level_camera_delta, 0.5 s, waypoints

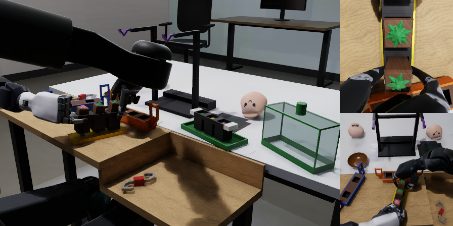R -163 367 976, -20 97 -13, -51 1 86, 35, tips -3 92 169, -5 145 185, -15 93 120, -33 96 122, -55 97 119. L -251 354 927, 81 32 48, 51 -1 -86, 34, tips -1 107 159, 0 164 168, 8 104 106, 27 105 107, 46 109 110. Camera 418, 0 34 94, 100 1 0

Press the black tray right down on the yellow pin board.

R500505499500500500515t500499500i500505500 L499509500500499503466t500500500
